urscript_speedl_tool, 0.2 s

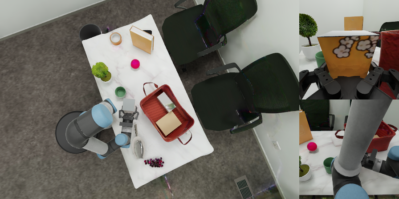R -147 1412 104, 10 11 99, 99 -2 -10, 85. Camera 1508, 0 99 11, 100 0 0

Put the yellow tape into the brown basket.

speedl(in_tool([0.044, 0.000, -0.091, 0.00, 0.00, 0.00]), a=5)
rq_move(1)
